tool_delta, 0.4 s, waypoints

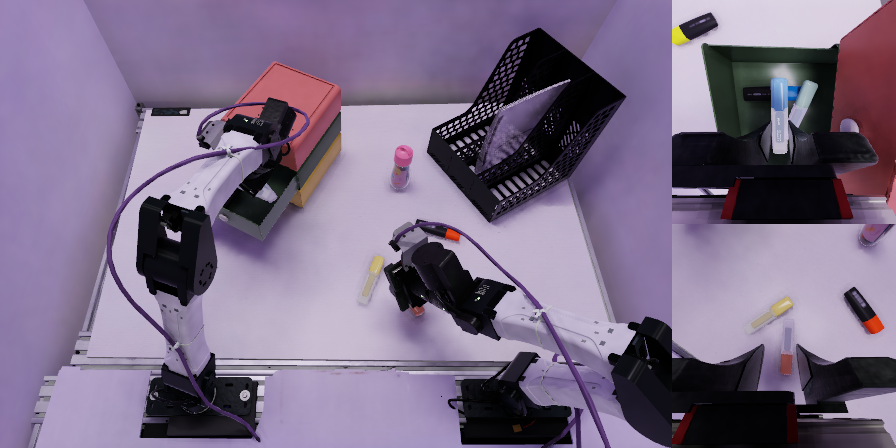R 122 896 387, -45 65 62, 81 1 58, 50. L -202 831 588, -50 79 36, 49 -9 87, 25. Camera 972, -1 86 50, 100 1 0

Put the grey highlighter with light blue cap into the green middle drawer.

R481509504498497499499 L494482514508504505475
